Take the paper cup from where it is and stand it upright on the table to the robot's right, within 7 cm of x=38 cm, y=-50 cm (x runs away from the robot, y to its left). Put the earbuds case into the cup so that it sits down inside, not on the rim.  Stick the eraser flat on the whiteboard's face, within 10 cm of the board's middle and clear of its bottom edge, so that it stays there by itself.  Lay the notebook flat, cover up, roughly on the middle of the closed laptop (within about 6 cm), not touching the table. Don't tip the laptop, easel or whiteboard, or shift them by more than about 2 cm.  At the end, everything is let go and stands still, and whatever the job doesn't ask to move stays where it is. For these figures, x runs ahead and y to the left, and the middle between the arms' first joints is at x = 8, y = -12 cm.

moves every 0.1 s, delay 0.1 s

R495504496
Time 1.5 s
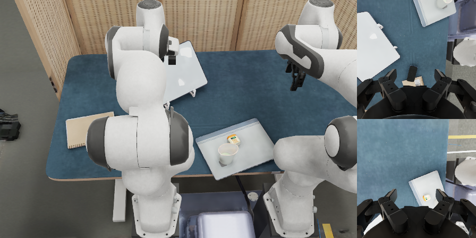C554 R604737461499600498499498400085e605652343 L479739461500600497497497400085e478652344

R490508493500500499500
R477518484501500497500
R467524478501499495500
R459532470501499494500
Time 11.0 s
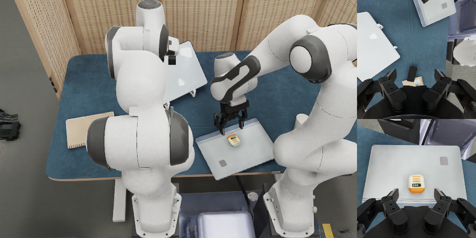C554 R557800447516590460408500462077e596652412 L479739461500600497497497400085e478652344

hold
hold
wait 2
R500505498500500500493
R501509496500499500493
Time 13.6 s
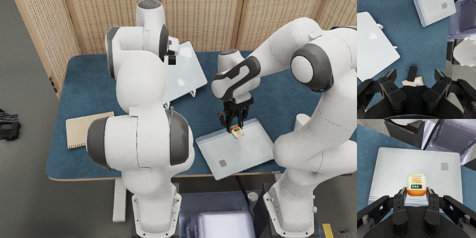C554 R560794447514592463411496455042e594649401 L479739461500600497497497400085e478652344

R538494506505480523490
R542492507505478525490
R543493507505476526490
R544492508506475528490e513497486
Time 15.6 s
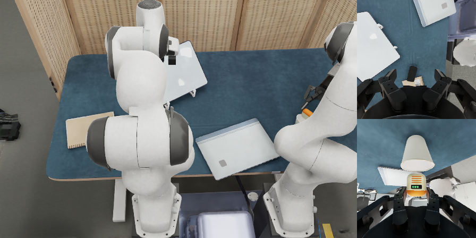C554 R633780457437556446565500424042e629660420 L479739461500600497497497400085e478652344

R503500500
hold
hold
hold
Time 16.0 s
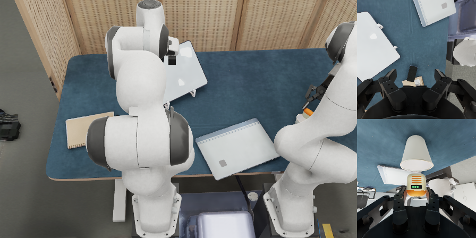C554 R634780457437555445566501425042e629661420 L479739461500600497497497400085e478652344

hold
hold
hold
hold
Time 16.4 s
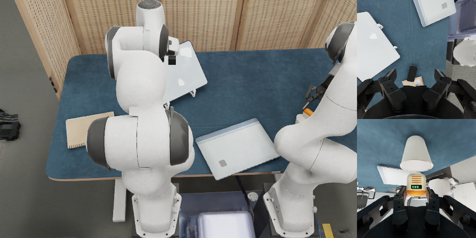C554 R634780457437555445566500425042e630661421 L479739461500600497497497400085e478652344

R501506499499499500490
R501512500
R500519501
R500522501501498500490
R499521501
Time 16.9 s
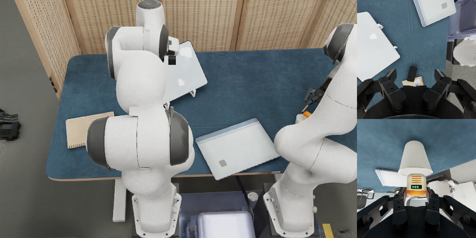C554 R634785457437554444567500426042e631664424 L479739461500600497497497400085e478652344

R499521501
R500515501
R500510501
R500503501
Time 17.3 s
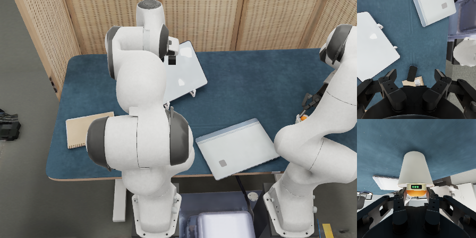C554 R634793457438554443568500426042e633667427 L479739461500600497497497400085e478652344

hold
hold
hold
R499500501500501500514
R499500501500501500510
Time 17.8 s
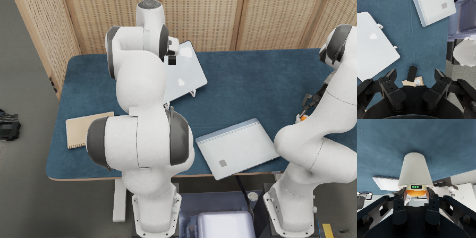C554 R634793457438554443568500426042e633668428 L479739461500600497497497400085e478652344

R499500500500500500510
hold
hold
hold
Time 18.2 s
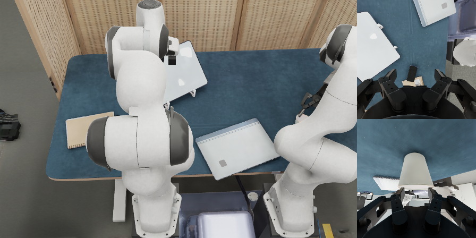C554 R634793457438554443567500426052e633668428 L479739461500600497497497400085e478652344

hold
hold
R501494500 L496506501
R501487500 L492513501500502500500
R498473500 L481530504500504501500
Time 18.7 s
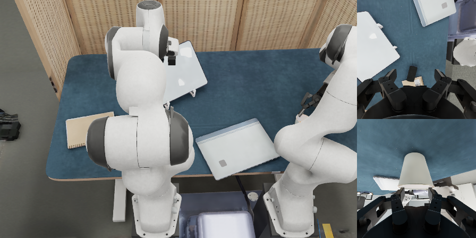C554 R634792457438554443568500426052e632667427 L478740460500600497497497400085e478652345

R496466499 L474541505500505502500
R483468501503505492500 L468551507500506502500
R472475502506511485500 L466553507501506502500
R454474502510514479500 L464555508501507502500
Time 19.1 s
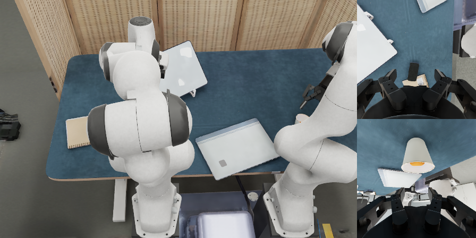C554 R631780459440560448563497423052e626658416 L467758462497600497489496401085e478649355

R448471502510516477500 L465555507501507502500
R446470504511517475500 L466555508500506502500
R447471503511517476500 L465554508500507503500
R449472503511517476500 L470551507501506502500
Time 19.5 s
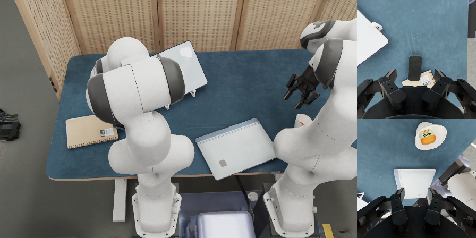C554 R610767461457585471541490409052e606646386 L453781464494600497479496402085e475645377

R448471503510517476500 L474547506501505502500
R454474503509515479500 L485538504500503501500
R460477504508513482500 L492532504
R471483504506511486500 L497521503
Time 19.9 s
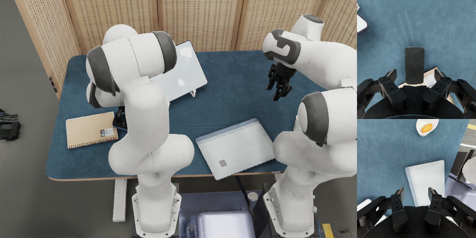C554 R589755463484598492516495401052e592648357 L444800466492600498474496404085e471648400

R476486502505509488500 L499513501
R485491501503506492500 L500504501
R491494501502503495500
R497497501
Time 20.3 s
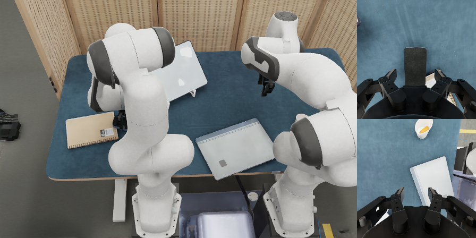C554 R580750464499600500505500400052e587652349 L444804466492600498474496404085e470650406

hold
hold
hold
hold
hold
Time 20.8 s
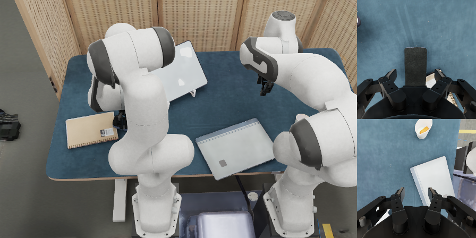C554 R580750464500600500504500400052e586652349 L444804466492600498474496404085e470650407

hold
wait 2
L499504500501500500495
L498508500501500501495
L498514499
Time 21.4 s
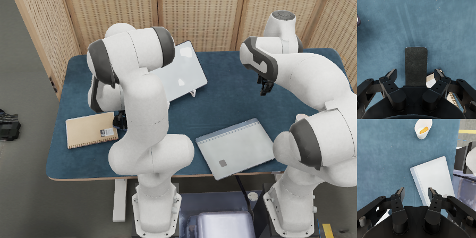C554 R580749464500600500504500400052e586652349 L443805467492600499474496404082e470650408

L499516500
L499512501500500500460
L500507501500500500460
L500501500500500500460
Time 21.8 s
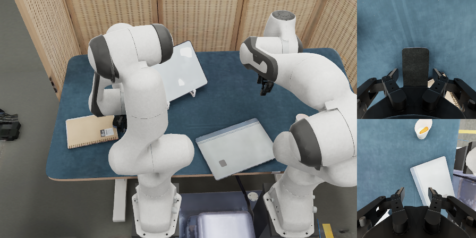C554 R580749464500600500504500400052e586652349 L443811466491600499474496404072e469653414

L500500500500500500460
L500500500500500500460
L500500500500500500460
L500500500500500500460
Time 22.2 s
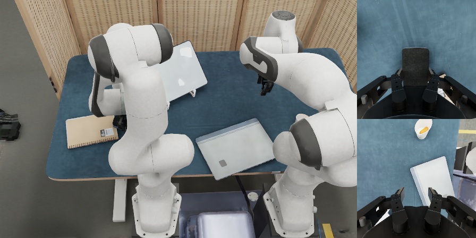C554 R580749464500600500504500400052e586652349 L443811466491600499474496404051e469653414

L500500500500500500460
L500492500
L500485500
L502466500
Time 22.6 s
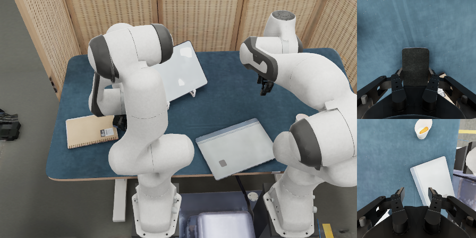C554 R580749464500600500504500400052e586652349 L443810467491600499474497404051e470652412

L505454500500501501490
L519451511503507505490
L532457520507513509490
L543463525508515511490
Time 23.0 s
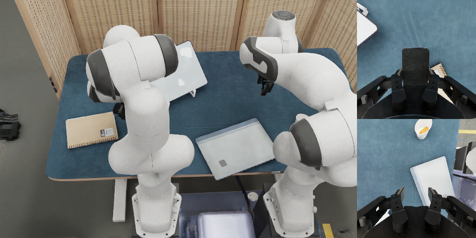C554 R580749464500600500504500400052e586652349 L448792471487599504466499406051e473646393

L541461525508515511490
L540461528509516512490
L543466530510516512490
L548479532509516512490
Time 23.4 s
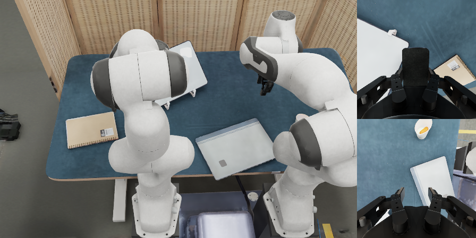C554 R580749464500600500504500400052e586652349 L467776483475594523443504418051e478645382

L549487535509516512490
L550500537510516512490
L549508537510516512490
L540514536509514510490
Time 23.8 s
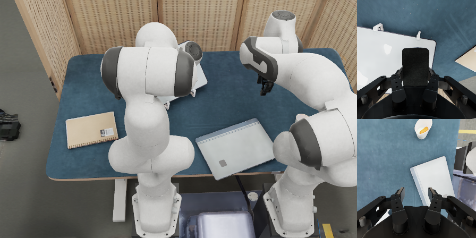C554 R580749464500600500504500400052e586652349 L489772497468585543423503437051e482645389

L531515536509512509490
L512519530505506505490
L500522523
L493515516
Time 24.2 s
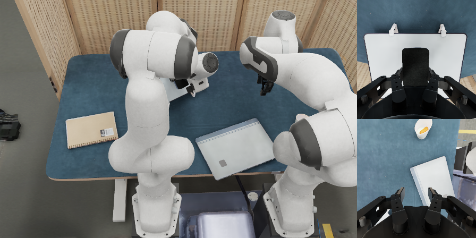C554 R580749464500600500504500400052e586652349 L500780510467577554414500448051e484649406

L494508510
L498501503
L499499502
L499498502
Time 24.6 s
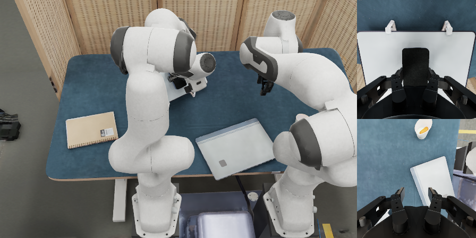C554 R580749464500600500504500400052e586652349 L499784513467578554415500448051e483652412

L499499501
hold
hold
hold
hold
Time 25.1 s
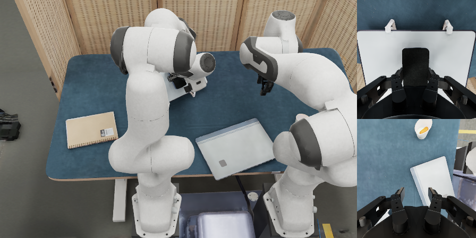C554 R580749464500600500504500400052e586652349 L499784513467577554415500448051e483652413

L498502503
L496506506
L495509507
L496509507
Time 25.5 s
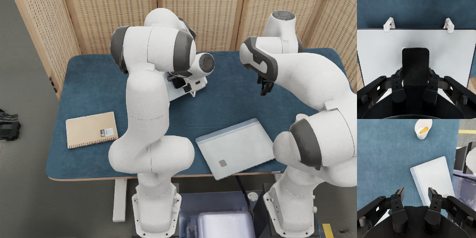C554 R580749464500600500504500400052e586652349 L498785515467577554415500448051e483652414

L497505505
L499503503
hold
hold
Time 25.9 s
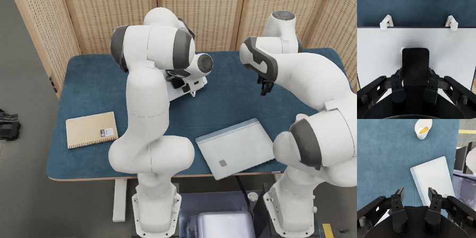C554 R580749464500600500504500400052e586652349 L497787516467577554415500448051e483654417

hold
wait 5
L500501500500500500528
L500501500500500500528
L500501500500500500528
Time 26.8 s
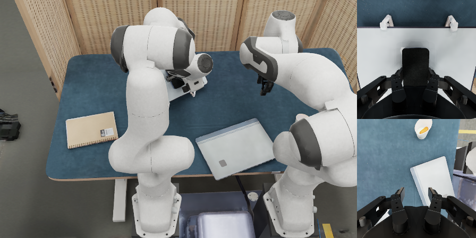C554 R580749464500600500504500400052e586652349 L497787516467577555415500448054e483654417

L500500500500500500521
L500499500500500500512
hold
hold
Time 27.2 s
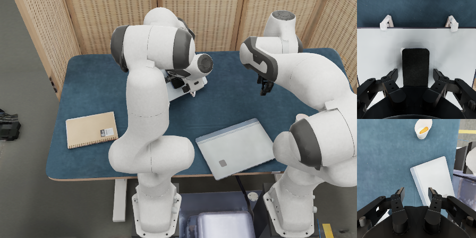C554 R580749464500600500504500400052e586652349 L497787516467577554415500448079e483654417

hold
R493503500500498500500 L502494496
R486505500500495501500 L505488492
R467511501502489503495 L508477483
R455514502503485504495 L510470477
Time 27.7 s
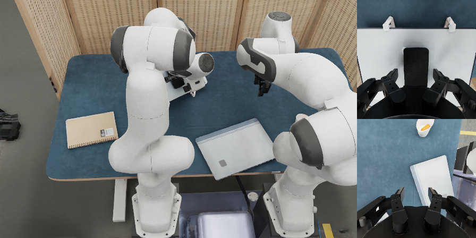C554 R576751464499600500510500401052e587652350 L498784514467577555415500448079e483652413

R443519502503482504492 L495475475498496498491
R440520502503480504495 L480483477496491496491
R438520504503480505492 L457492477493487494479
R439520503504480505500 L447492476492486493486
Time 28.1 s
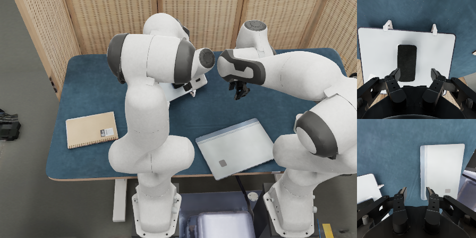C554 R552758464493600503538506408042e590648359 L493775505465580549420501440068e483647398

R440520503504480505493 L442492474491485492474
R439520503503480505500 L444493474491485492484
R439520504503479505492 L446494475492485492471
R440519505503479505495 L445495475492484492480
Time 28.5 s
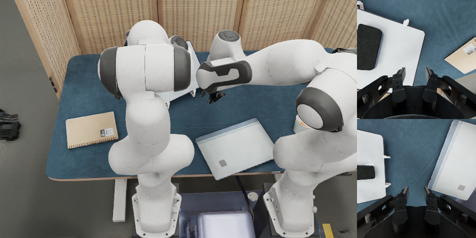C554 R525767465485599505564514424034e590646377 L468772495464589530437500422042e480645388

R440520503503480504491 L444498475492484492473
R440520503503480504495 L444500475492484492483
R438520504503480504493 L445504476492484492477
R440521504503480504500 L445506477491485492485
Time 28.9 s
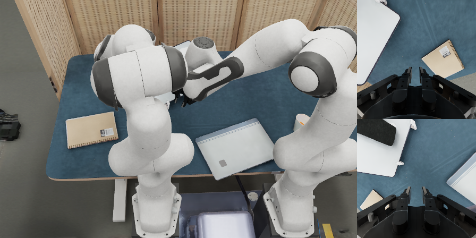C554 R499775466477597503583521449024e588651403 L443772484470595510459496409013e476645385

R439520504504480504492 L444511479491485492495
R439520503504480504495 L444515479492484492500
R439520503504480504492 L445518479492484492500
R439520504503479504500 L447520479492484492500
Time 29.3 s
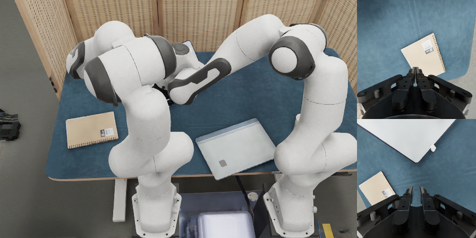C554 R473783467470595500593529478015e581664425 L419777473481598491481488402003e470646392

R439520504503479504493 L447521481492484492497
R439520504503479503500 L446522481492485492497
R445522503504481503492 L446523481492485492498
R451523502503482503500 L446522481492484492500
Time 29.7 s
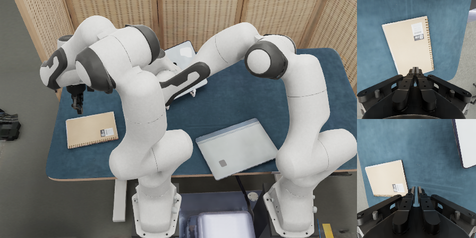C554 R448791468465593494593536509007e568681436 L396786463496597477504477403001e461652407

R470526503502490502500 L453523484493485493500
R484528502 L458523486494486493500
R495521500 L476526492496493496499
R496513498 L488527496
